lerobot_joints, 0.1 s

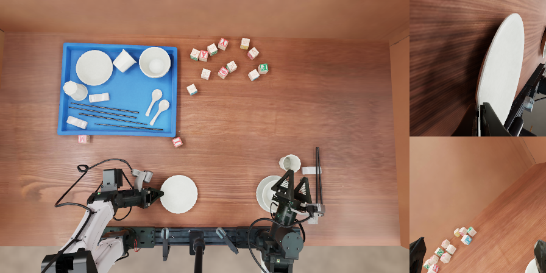R joints -4 0 1 1 15 39, 234 -309 201, 94 -33 1, -25 -73 -63, 91. L joints 7 86 22 -33 52 9, 154 133 29, 2 -79 -61, 2 -61 79, 3. Camera 296 -4 940, 8 -3 -100, 2 -100 3
{"right_j1.pos": -4.1, "right_j2.pos": 0.4, "right_j3.pos": 0.9, "right_j4.pos": 0.8, "right_j5.pos": 15.2, "right_j6.pos": 39.4, "right_grip.pos": 100, "left_j1.pos": 6.5, "left_j2.pos": 86.4, "left_j3.pos": 21.7, "left_j4.pos": -33.2, "left_j5.pos": 51.6, "left_j6.pos": 8.6, "left_grip.pos": 4}

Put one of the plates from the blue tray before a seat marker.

{"right_j1.pos": -4.1, "right_j2.pos": 0.4, "right_j3.pos": 0.9, "right_j4.pos": 0.8, "right_j5.pos": 15.2, "right_j6.pos": 39.4, "right_grip.pos": 100, "left_j1.pos": 7.7, "left_j2.pos": 88.3, "left_j3.pos": 20.8, "left_j4.pos": -32.9, "left_j5.pos": 51.2, "left_j6.pos": 11.1, "left_grip.pos": 0}
